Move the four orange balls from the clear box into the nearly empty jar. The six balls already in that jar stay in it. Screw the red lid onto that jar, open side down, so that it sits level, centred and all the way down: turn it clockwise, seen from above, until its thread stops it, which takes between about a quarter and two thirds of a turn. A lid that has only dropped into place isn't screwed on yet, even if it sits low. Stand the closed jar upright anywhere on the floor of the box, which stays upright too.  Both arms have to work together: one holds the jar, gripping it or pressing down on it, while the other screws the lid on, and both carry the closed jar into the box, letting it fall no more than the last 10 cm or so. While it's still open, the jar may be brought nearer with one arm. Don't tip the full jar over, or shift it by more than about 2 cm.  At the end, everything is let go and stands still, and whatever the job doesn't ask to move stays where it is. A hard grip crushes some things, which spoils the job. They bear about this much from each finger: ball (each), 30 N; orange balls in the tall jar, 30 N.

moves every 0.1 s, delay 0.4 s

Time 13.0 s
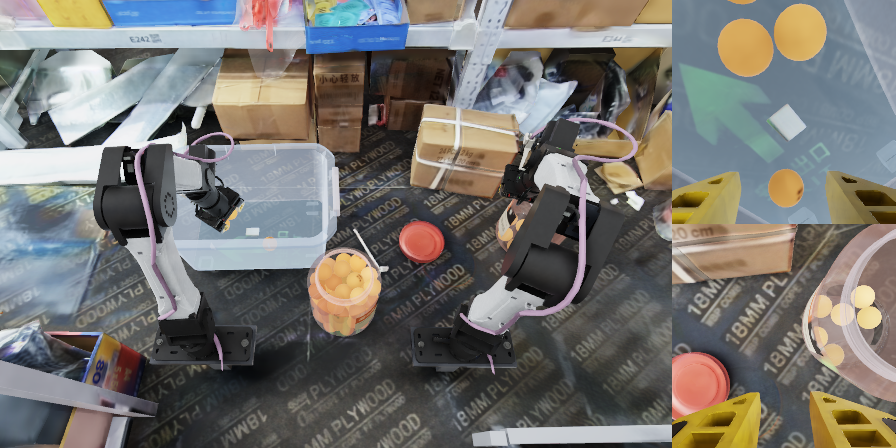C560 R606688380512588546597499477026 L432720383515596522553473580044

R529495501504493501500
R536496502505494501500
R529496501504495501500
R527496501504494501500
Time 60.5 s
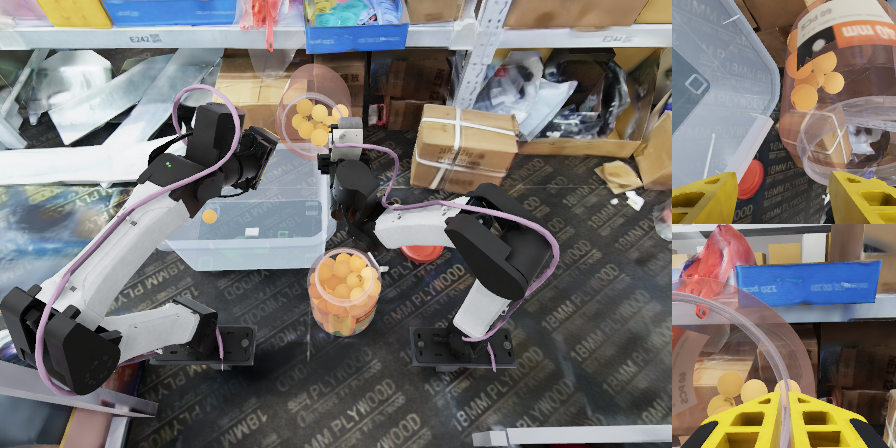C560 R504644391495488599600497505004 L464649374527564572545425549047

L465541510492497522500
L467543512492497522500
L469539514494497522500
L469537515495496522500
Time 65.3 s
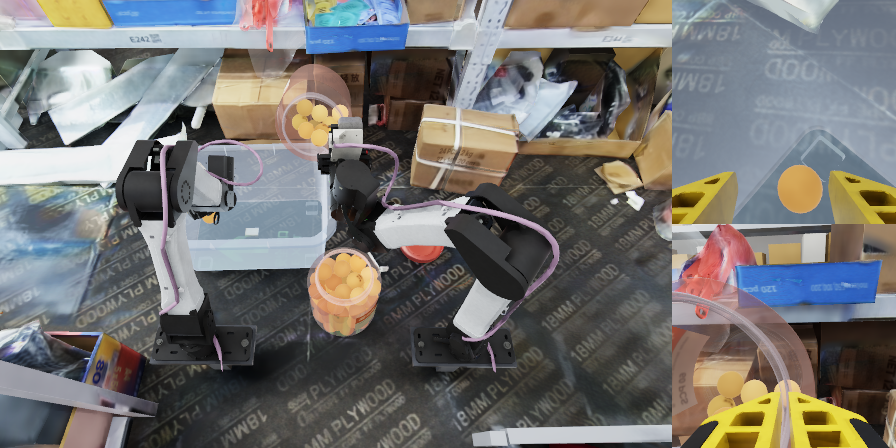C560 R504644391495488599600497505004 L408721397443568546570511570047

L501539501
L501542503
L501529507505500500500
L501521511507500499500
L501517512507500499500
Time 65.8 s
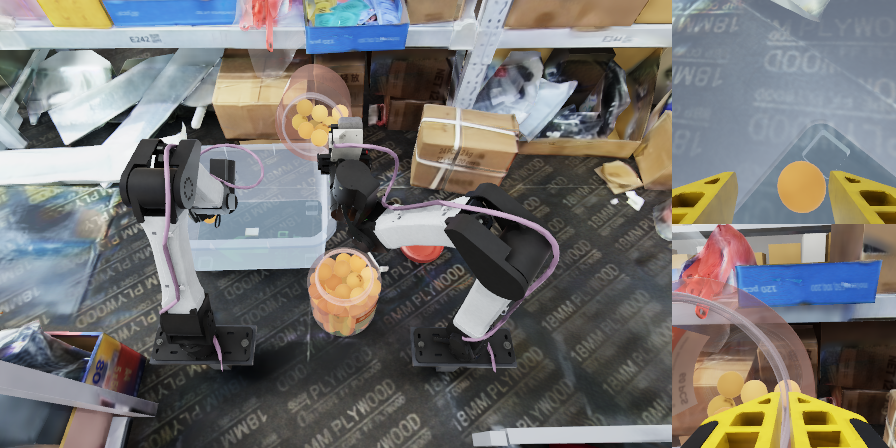C560 R504644391495488599600497505004 L408729395443570544570514570047

L501516511507501499500
L501516508505501499500
L501509506504501499500
L501502507504500499500
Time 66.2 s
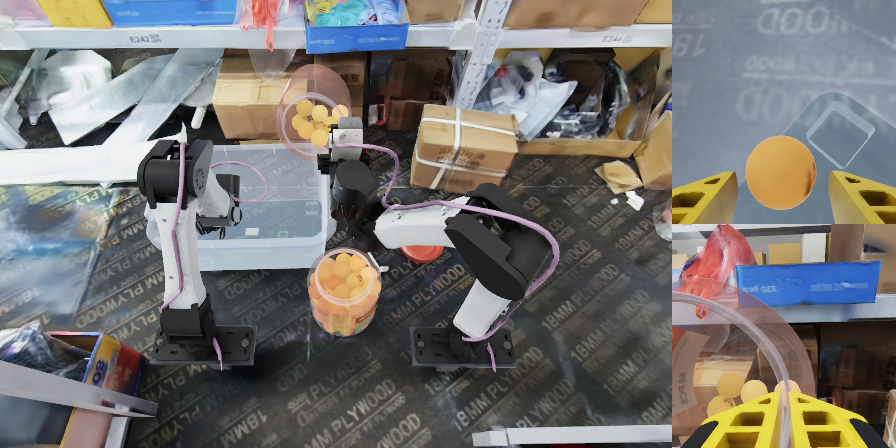C560 R504644391495488599600497505004 L408740395443570544570514570047

L502500505503501499495
L502500503502501499495
L501501502502501499494
L501501502501501499494
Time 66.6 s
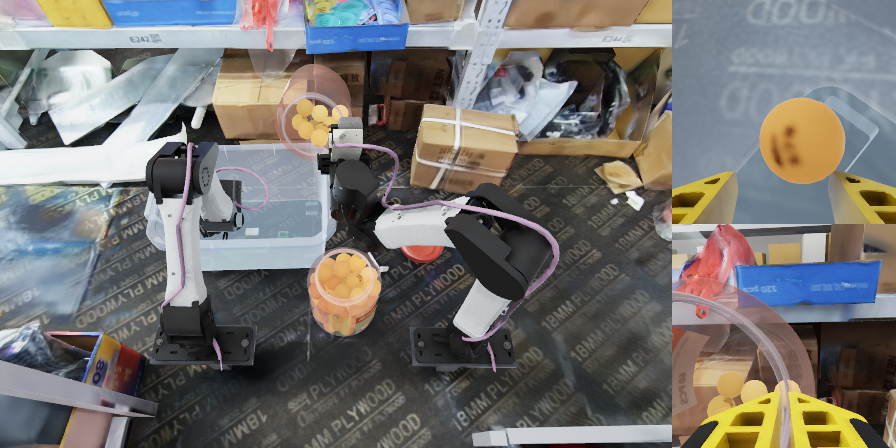C560 R504644391495488599600497505004 L408744396443568545570512570047

L501502501501501499494
L501502500500501499494
L501502500500501499494
L501501499500500499494
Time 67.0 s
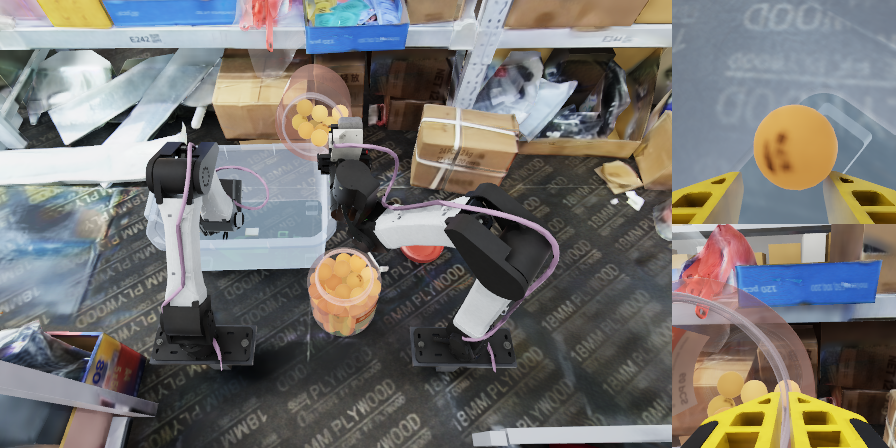C560 R504644391495488599600497505004 L408743397443568546570511571039

L501501499500500500494
L500501499499500500494
L500501498499500500494
L500501499499500500494
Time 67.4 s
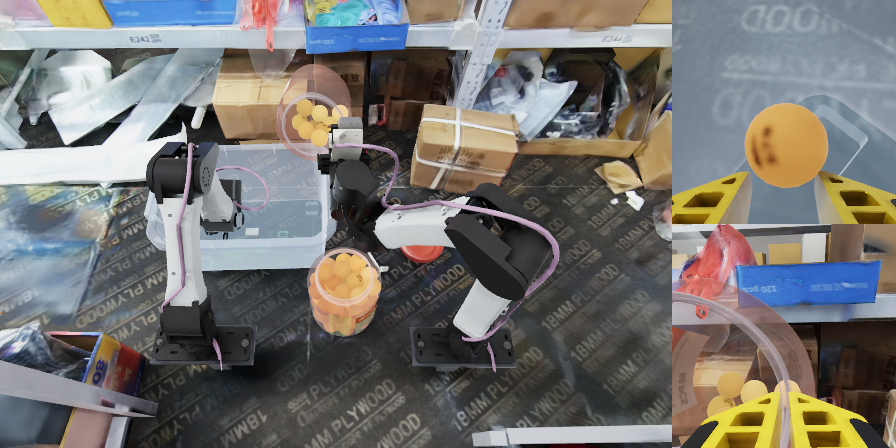C560 R504644391495488599600497505004 L409744397443568547570510570030

L500501499499500500494
L499500498499500501494
L499500498500499501494
L499500498500499501494
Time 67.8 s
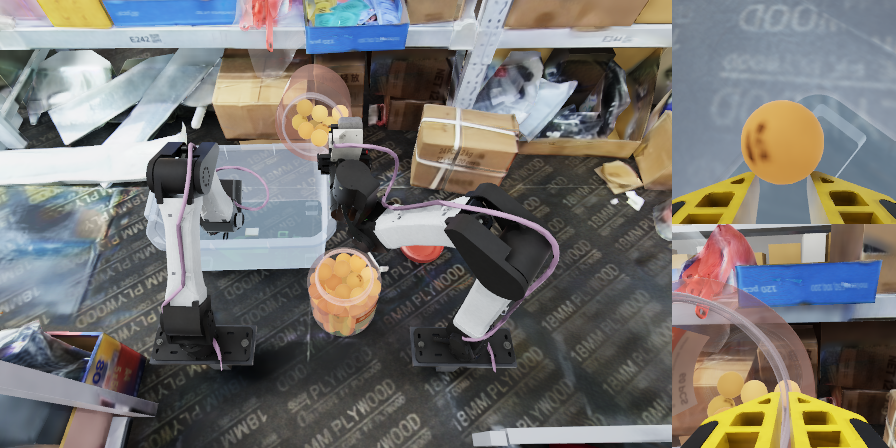C560 R504644391495488599600497505004 L409744397444568547571509570022

L499500498500499501494
L499499499500499501495
L499499499500499501495
L499499499500500501495
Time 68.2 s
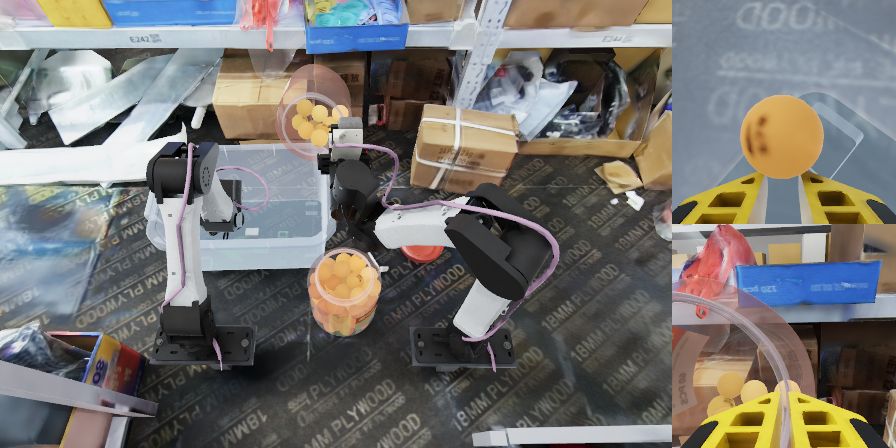C560 R504644391495488599600497505003 L409744397444568547571509570014

L499499500500500501495
hold
hold
hold
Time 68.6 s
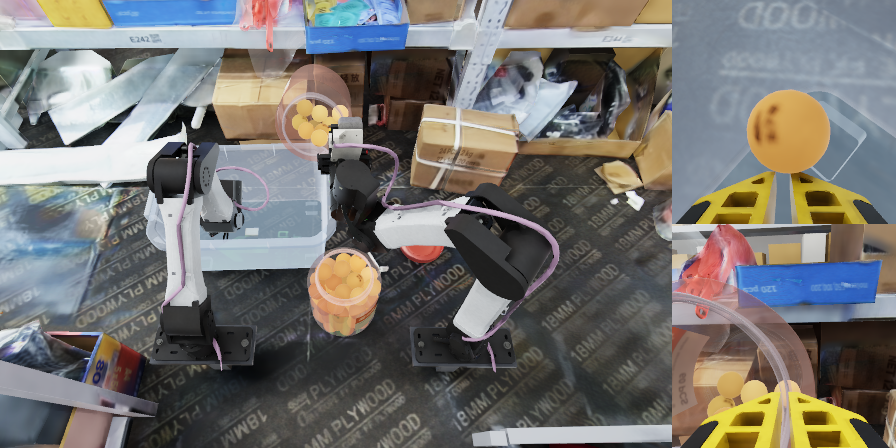C560 R504644391495488599600497505003 L409744397444568547571510570003

hold
hold
hold
L501485501
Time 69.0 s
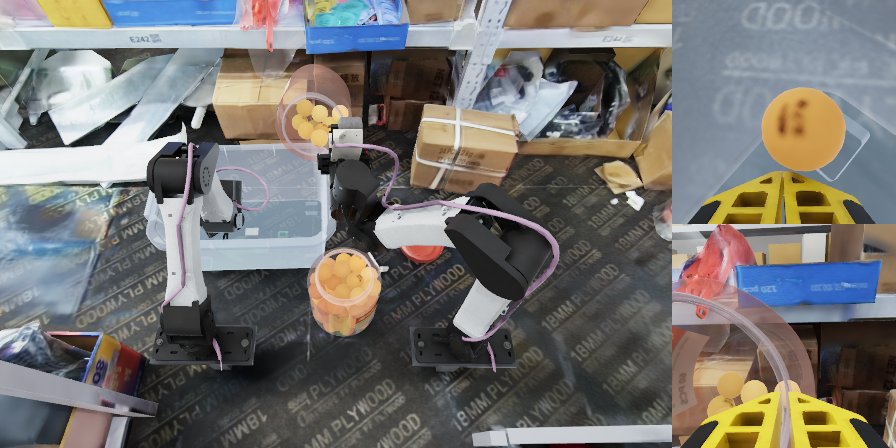C560 R504644391495488599600497505003 L409744397443568547570510570000

L501471501
L501449500
L501428505
L511422502503500496500
L521428493502501494500
L534441480499502490500
L544451473498503486500
L547454471498503482500
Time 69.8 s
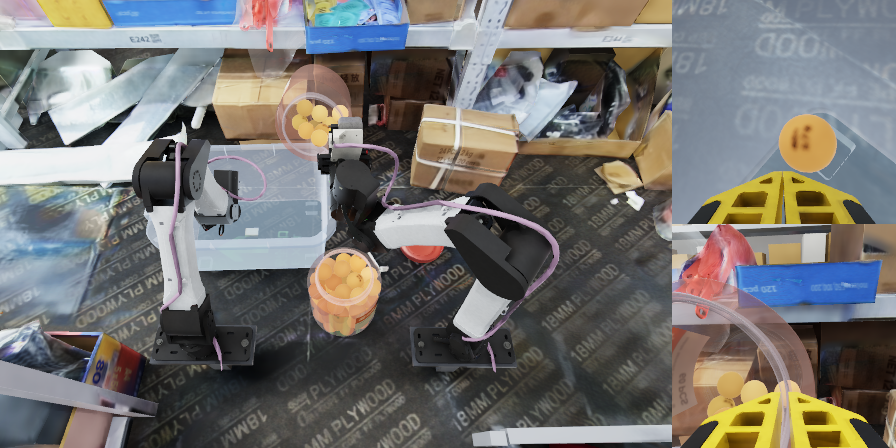C560 R504644391495488599600497505003 L409726398443566549570508571000

L547454470500503479500
L546453470501503476500
L546452471502503474500
L545451472502504472500
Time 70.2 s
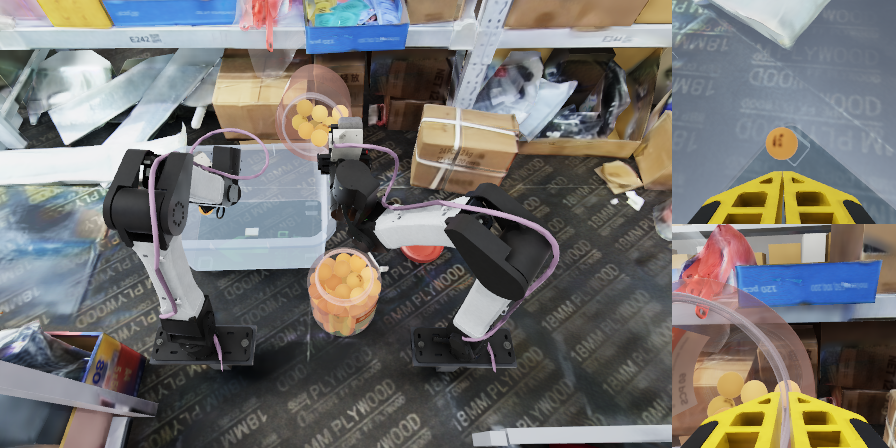C560 R504644391495488599600497505003 L420705395451568554573499568000

L545450474503504471500
L544449474504505470500
L545450474504505470500
L545449474504506470500
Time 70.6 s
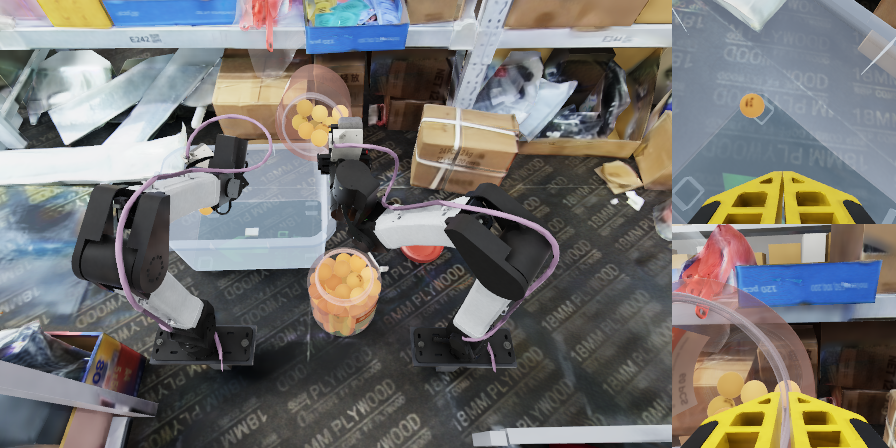C560 R504644391495488599600497505003 L432689387468574559573480565000

L545448475505506470500
L546446476505506469500
L547446478506506469500
L552445483506506469500
